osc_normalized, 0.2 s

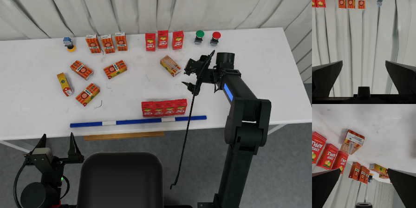R 546 -194 114, 47 62 -63, -87 42 -24, 81. L 244 256 253, 100 2 -2, -2 100 -4, 84. Camera 61 -48 927, 39 -1 -92, -2 -100 0

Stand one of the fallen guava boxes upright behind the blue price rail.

[0.125, 0.072, -0.044, 0.109, 0.065, -0.148, -0.95, 0.000, 0.000, 0.000, 0.000, 0.000, 0.000, -1.00]
